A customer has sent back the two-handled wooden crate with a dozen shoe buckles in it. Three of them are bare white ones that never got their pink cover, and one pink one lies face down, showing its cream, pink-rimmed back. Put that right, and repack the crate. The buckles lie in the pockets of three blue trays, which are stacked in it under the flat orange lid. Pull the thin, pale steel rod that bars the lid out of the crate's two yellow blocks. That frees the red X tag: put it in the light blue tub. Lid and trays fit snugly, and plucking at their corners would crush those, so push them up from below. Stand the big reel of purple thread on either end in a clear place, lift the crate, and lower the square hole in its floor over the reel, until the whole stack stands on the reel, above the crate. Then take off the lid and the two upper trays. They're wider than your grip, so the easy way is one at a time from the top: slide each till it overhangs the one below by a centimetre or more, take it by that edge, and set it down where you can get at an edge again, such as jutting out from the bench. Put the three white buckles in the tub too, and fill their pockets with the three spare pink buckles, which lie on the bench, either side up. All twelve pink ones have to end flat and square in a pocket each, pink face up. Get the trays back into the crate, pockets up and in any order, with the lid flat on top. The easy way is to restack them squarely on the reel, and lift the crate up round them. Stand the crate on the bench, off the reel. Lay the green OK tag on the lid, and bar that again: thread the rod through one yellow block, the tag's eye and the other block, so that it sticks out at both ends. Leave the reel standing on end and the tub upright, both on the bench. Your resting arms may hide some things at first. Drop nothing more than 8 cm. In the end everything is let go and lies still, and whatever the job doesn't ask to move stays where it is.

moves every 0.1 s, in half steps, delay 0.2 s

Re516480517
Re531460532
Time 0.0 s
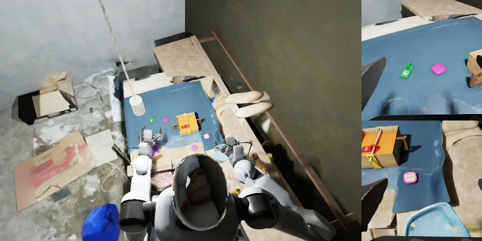C560 R559782381483557581598504518099e635738257 L451787408513530595599496488099e443780248

Re537452543
Re533450544
Re532450547
Re528448547
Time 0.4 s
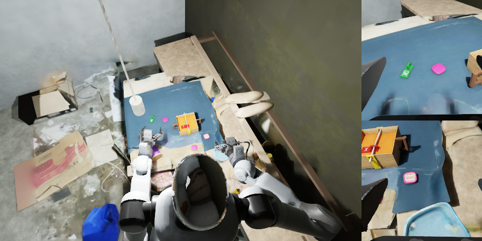C560 R559782381483557581598504517099e640732262 L451787408513530595599496488099e443780248

Re524448548
Re522448549
Re518446549
Re516446550
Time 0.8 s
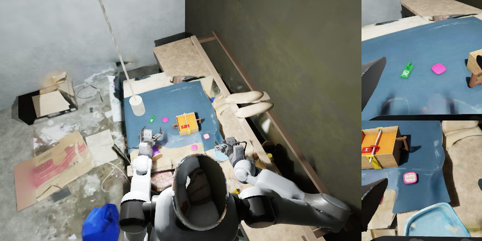C560 R559782381483556581598504517099e645722272 L451787408513530595599496488099e443780248

Re512446551
Re508446551
Re506446552
Re502446551
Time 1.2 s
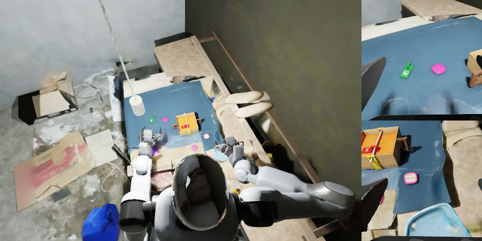C560 R559782381483556581598505518099e647712282 L451787408513530595599496488099e443780248

R504502499e500456541
R504502499
R504502499
hold
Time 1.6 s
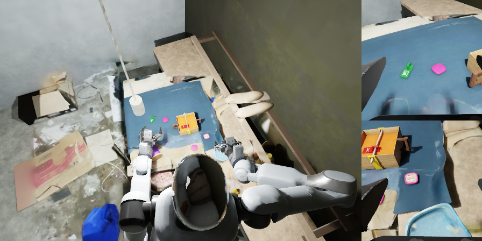C560 R559782381483556581598504518099e648704289 L451787408513530595599496488099e443780248

hold
hold
R478512513498500502460 L502512512495508503471
R452526526495500507460 L505522524491518504471
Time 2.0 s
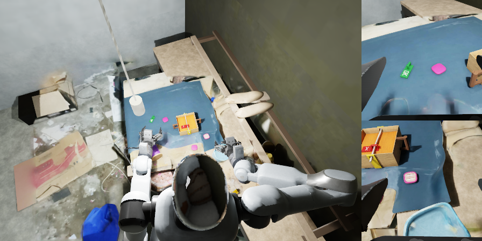C560 R559782381483557581598504518099e647705292 L451787408513530595599496488099e441780249

R437532533494498509460 L502526530489520506479e416492550
R464516526499500504474 L498520519493512506494e431490532
R466516525499500504486 L502522520493512506500
R453526528495500507494 L511528522489518504500
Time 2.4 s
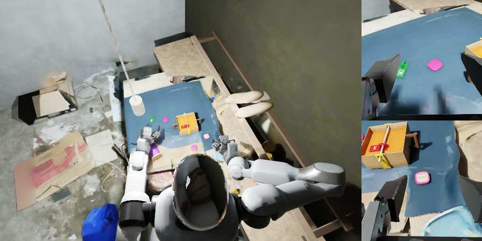C560 R549788385480559578598509518048e643712302 L452792413523537590597499476070e431779257

R440532535495500507500 L504528530489520506500
R462520526 L500518520493512504500
R464520524497500505500 L502524518491512504500e457484537
R454528526493500507500 L507528523489518504500e445478550
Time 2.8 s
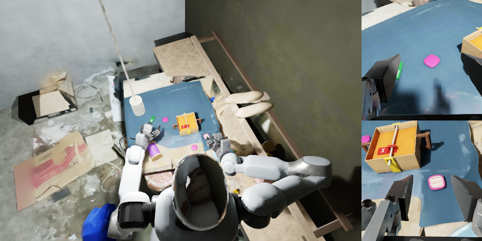C560 R540792390478560577597513518045e638717310 L453795417530542585594500466070e422777264

R439532533494500509500 L502530530489520506500
R462520524 L500522518493512504500
R464522524497500505500 L502524518491512504500
R453528528495500507500 L507528523489518506500
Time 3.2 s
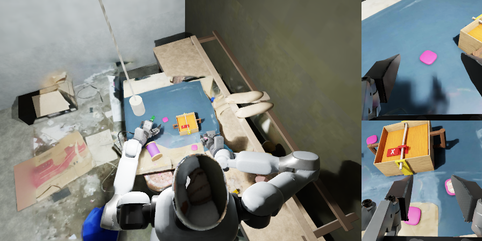C560 R531797395475561575597519517045e632723318 L454800422538548579590501456070e415774273

R439532533495500507500 L502528532489520506500
R464522522 L498522519493512506500e470476543
R464522522497500505500 L498524519491512506500e470474545
R453530528493500507500 L504528522489518506500
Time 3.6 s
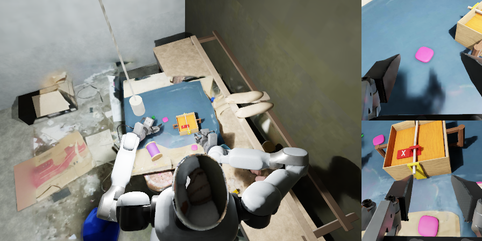C560 R521802400472562573596523517045e625728324 L456804426545555570584500446070e410770284

R443532532494500509500 L500526531489518506500
R464522524497500505500 L494522522493512504500
R488512511 L497526523491514504500
L499532525489520506500
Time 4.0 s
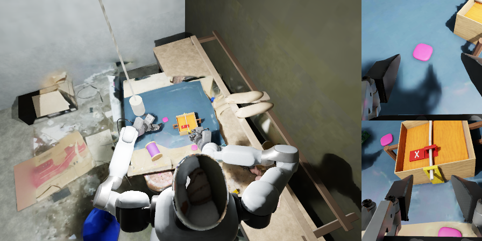C560 R512807405469564571595528516045e619732328 L457808431552560561577499436070e406765294

L498528531489518508500
L496520519493508506500
L500516512495508503500
L502518510492510502500
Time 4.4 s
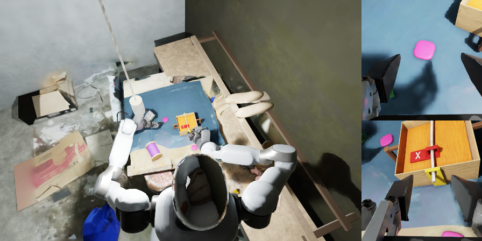C560 R512808405469564571595528516045e618732329 L458813435555566550569497427070e406760306

L499514516495510503500
L499514515495508503500
L500516510495508503500
L502514510496508503500
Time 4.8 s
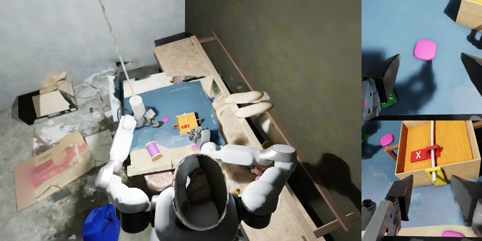C560 R512808405469564571595528516045e618733329 L458816437557569544564496424070e408758312

L500512510496506503500
L500510508496504501500
L499506504e498488513
L498504500
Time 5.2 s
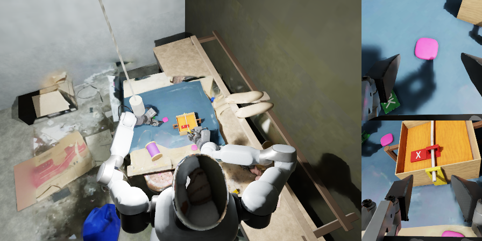C560 R512808405469564571595528516045e618733329 L458817439559571540561494421070e409755316

hold
hold
hold
hold
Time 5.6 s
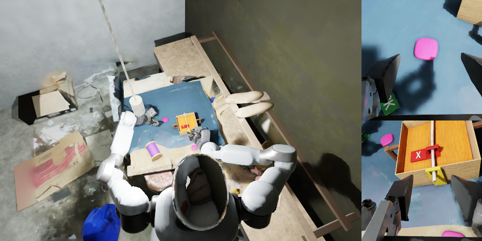C560 R512808405469564571595528516045e617733329 L459818439559571539560494421070e410754318

R497520507500500500478 L510522510500502500488
R495542513500500500478 L525542522500504500488
R498554519500502500484 L533558522498504500491
R500554520500502500495 L527558521
R498540521 L516552517498502500500
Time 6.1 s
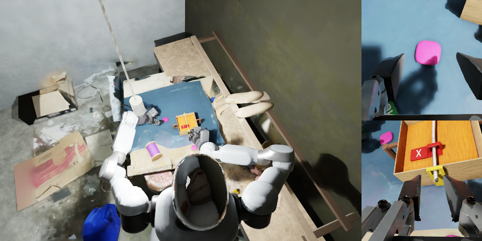C560 R511815408469564570594529516023e615735330 L464825443560570538558494419059e415754323

R496530521 L515546513
R498514513 L506532507
R501506506 L502522502
R502500502500500500478 L500510500
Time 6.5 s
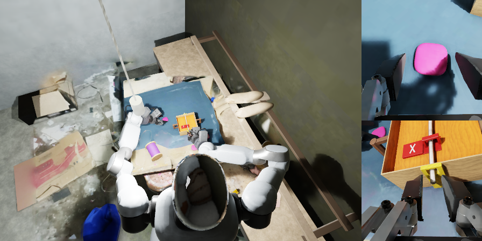C560 R510820411469564571594529516023e612738331 L466832445560570537557494418058e421754328

R502500500500500500478 L502504500
R502500500500500500486 L504500499
R502500500500500500495
R502500500500500500495
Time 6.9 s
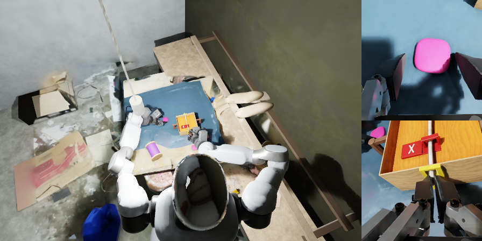C560 R510820411469564571594529516006e612738331 L466833445560571537558494419058e422754329

R502500502500500498495
L504500499500500500460
L504500499500500500460
L502500500500500500460
L500502498500500500462
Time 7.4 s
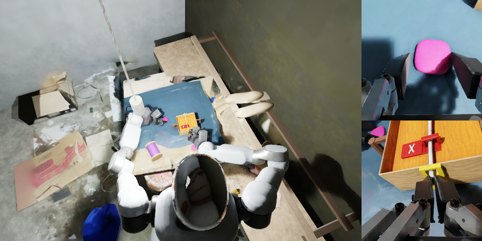C560 R510820411469564570594529516006e612738331 L466833446560571537558494419039e422754329

L500502500500500500462
L502502500500500500462
hold
hold
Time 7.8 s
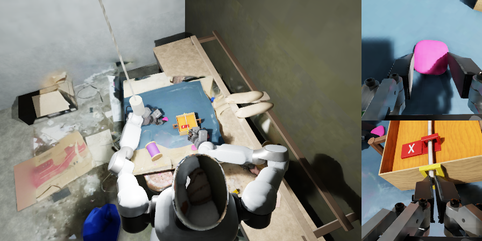C560 R510820410469564570595528516006e613737330 L466833446560571538558494419039e422754328

R504498479
R508496458
R510496437 L501474496
R510496427 L502446491
R506498438 L503440495
R504498440 L512444479502498500490
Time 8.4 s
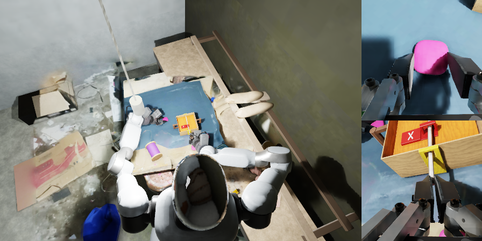C560 R513819401470564571595527516006e616737328 L466830444559572537558494419039e419755326

R508496437 L517452454500496500490
R507498435 L520452447502496500490
R505496434 L526452446502496500490
R507496433 L527458440502496500490
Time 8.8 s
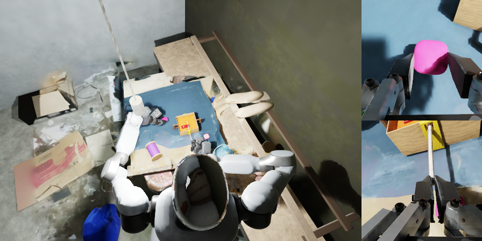C560 R514819389470564570595527516006e620737323 L467821437558572539561494421039e412757317

R507496433 L524466438502496502490
R507498433 L524476436502494502490
R507496433 L527484431502494500490
R507496435 L525492430500494500490
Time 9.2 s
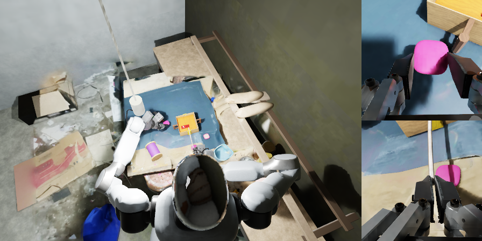C560 R517818375470564571595527516006e623738318 L472815424554573542565495424039e407761303

R504498460 L523496430500494500490
R499498486 L523498434502494500490
R498496500 L522504436502494500490
R498496502 L516500458e465478477
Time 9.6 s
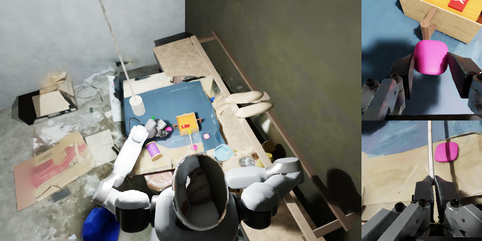C560 R518819369470565570595528516006e625738316 L475816412552573545569496427039e404764293

R498496502 L509502465e467476486
R498496500 L510506469500498502490
R498496500 L512508467
L512508469
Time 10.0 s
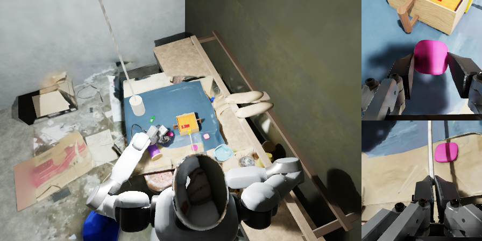C560 R518819369469565570595528516006e625738316 L477817405550573547571497430039e400762287

L506504478498498500490e482486493
L503502483e479482498
L503502485
L505502485
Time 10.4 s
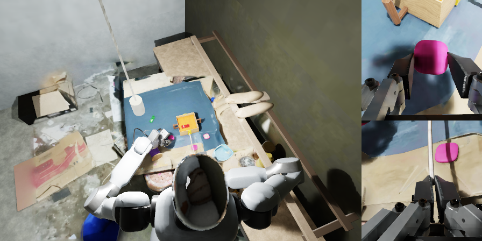C560 R518818369469564570595528516006e625738316 L479819400549573547572496431039e398761284

L507504484500498500490
L505504487e482482500
L504500491e481480506
hold
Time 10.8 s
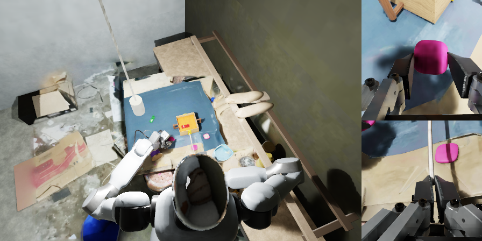C560 R518818369469564570595528516006e625738316 L480820397549573547573496431039e396760284

hold
hold
hold
R510474508 L515502485
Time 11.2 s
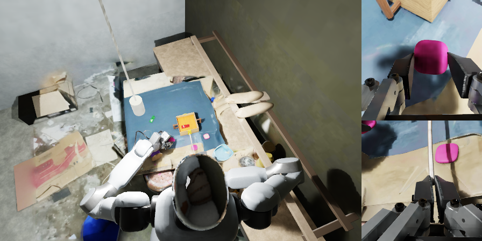C560 R518818369469564570595528516006e626736316 L480819397549573548573496431039e396759283

R522448518 L531508469
R523436524502500500495 L539512461500502498490
R523452542503502495495 L539512461e493494495
R524470558504502491495 L538510464500500498490e490490500
R526476570504502491495 L538508464
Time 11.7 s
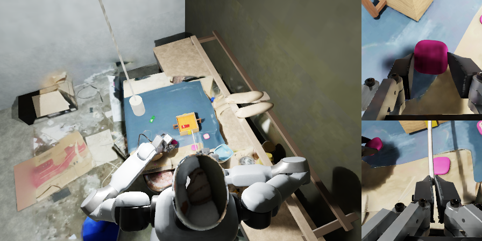C560 R523809374471565570595526515006e629731316 L486821390549573548573496431039e396760281

R531482571504504491495 L540508463500500498490
R532484575504504491495 L541510461499500496490
R529488574504502491495 L541512461e496496501
R529492574504502491495 L538510464e491492508
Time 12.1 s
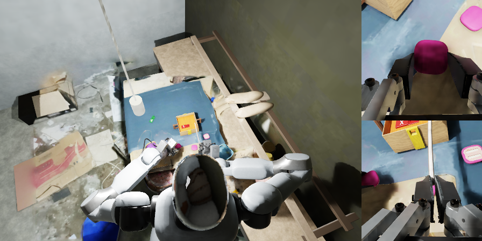C560 R528806385476565572597521514006e630728318 L493823384550572548573495432039e396760281

R531498573502504491495 L536508464
R529500574502504491495 L538508464502502498490
R527508572504502491495 L534514469
R529518572504502491495 L527522474e498498509
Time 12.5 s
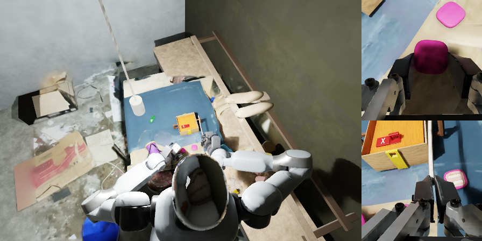C560 R533805399481565573598515513006e629726321 L500824378551572548572495431039e396760281

R530524567502504489495 L522524479e495494517
R527530564502504491495 L510526488
R523538561503502493495 L501528496
R526546556502502491495 L498528500
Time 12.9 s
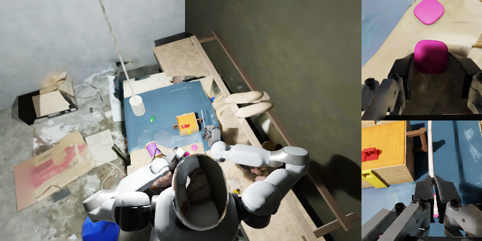C560 R539811413486564575599509512006e625727325 L504829373551571548572494431039e397760282

R523548544500502492495 L502518498498500498516e495492515
R517546533501502494495 L500508498498500498516e489488518
R515540525 L496502503500500500514
R512532518 L498502500500500502505
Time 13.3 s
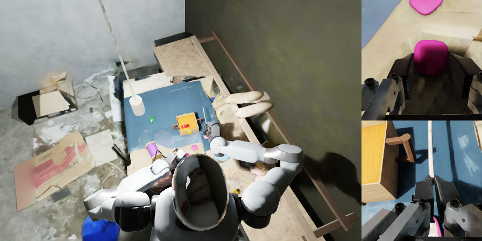C560 R542818421489564576599505511006e622729327 L505832373552571547572493431049e396760283

R509522514499502496495
R504520507 Le491488518
R500520502 Le490484520
R502522500
